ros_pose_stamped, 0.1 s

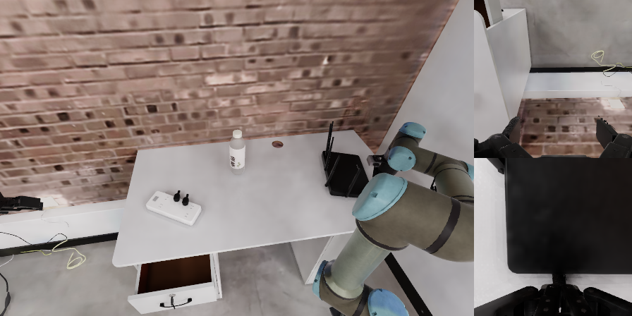R 443 -719 15, 1 5 -100, 96 -28 0, 1. L 376 529 241, 48 -2 -88, 2 100 -1, 88. Camera -117 -16 817, 72 -12 -69, -16 -99 0
right_pose: {position: {x: 0.4426, y: -0.7187, z: 0.0152}, orientation: {x: -0.800, y: -0.599, z: -0.020, w: 0.014}}
right_gripper: {position: 0.0007}
left_pose: {position: {x: 0.3764, y: 0.5290, z: 0.2408}, orientation: {x: 0.010, y: 0.969, z: -0.006, w: 0.248}}
left_gripper: {position: 0.0876}

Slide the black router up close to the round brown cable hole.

right_pose: {position: {x: 0.4427, y: -0.7092, z: 0.0144}, orientation: {x: -0.808, y: -0.589, z: -0.019, w: 0.014}}
right_gripper: {position: 0.0000}
